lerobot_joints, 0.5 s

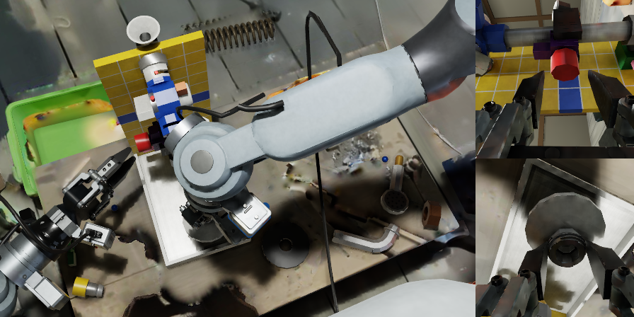R joints 26 62 -82 110 -28 23 -64, 373 -27 79, 12 5 -99, -38 93 1, 36. L joints 32 -32 38 -89 51 -23 -35, 478 60 170, 44 -90 2, 5 0 -100, 40. Camera 100 30 984, 35 -15 -92, -39 -92 0
{"right_j1.pos": 25.9, "right_j2.pos": 61.9, "right_j3.pos": -81.7, "right_j4.pos": 110.2, "right_j5.pos": -28.3, "right_j6.pos": 23.2, "right_j7.pos": -64.3, "right_grip.pos": 35, "left_j1.pos": 32.3, "left_j2.pos": -32.4, "left_j3.pos": 37.9, "left_j4.pos": -89.2, "left_j5.pos": 50.6, "left_j6.pos": -23.3, "left_j7.pos": -35.1, "left_grip.pos": 40}

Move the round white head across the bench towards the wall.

{"right_j1.pos": 25.0, "right_j2.pos": 64.0, "right_j3.pos": -82.0, "right_j4.pos": 108.7, "right_j5.pos": -30.6, "right_j6.pos": 25.0, "right_j7.pos": -62.8, "right_grip.pos": 0, "left_j1.pos": 32.3, "left_j2.pos": -32.4, "left_j3.pos": 37.9, "left_j4.pos": -89.2, "left_j5.pos": 50.6, "left_j6.pos": -23.3, "left_j7.pos": -35.1, "left_grip.pos": 40}
